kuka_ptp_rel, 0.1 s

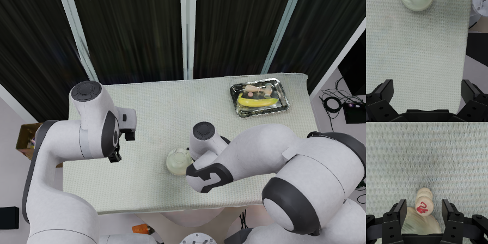R joints 13 3 20 -158 -3 161 88, 325 -36 67, 0 0 -100, -99 13 0, 45. L joints 0 -40 0 -153 0 113 44, 334 244 311, -1 0 -100, -100 0 1, 85. Camera -31 45 1164, 45 -2 -89, -8 -100 -2

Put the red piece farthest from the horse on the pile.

R: PTP_REL {A1 0.03, A2 -1.34, A3 0.32, A4 0.00, A5 1.44, A6 -1.25, A7 -1.05}
R: GRIP(45.1)
